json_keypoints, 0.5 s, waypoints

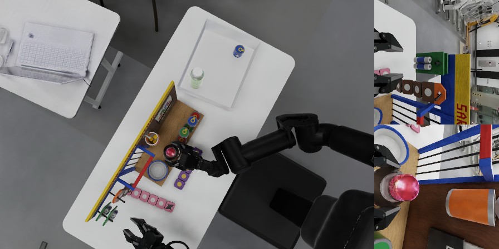R 574 49 98, 84 12 -52, 15 -99 0, 66. L 562 341 225, 89 -3 -45, -3 -100 1, 40. Camera 523 4 1151, 4 -8 -100, -88 -48 0
{"right": {"points": [472.8, 34.4, 161.0, 567.5, 91.7, 97.9, 580.2, 7.0, 98.2]}, "left": {"points": [455.3, 344.5, 279.1, 561.6, 311.0, 225.5, 563.3, 371.3, 225.0]}}

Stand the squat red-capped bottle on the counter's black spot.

{"right": {"points": [472.4, 34.0, 159.5, 565.9, 98.9, 96.4, 580.9, -0.6, 96.6]}, "left": {"points": [455.6, 344.0, 279.3, 562.0, 310.6, 225.6, 563.4, 371.5, 225.1]}}
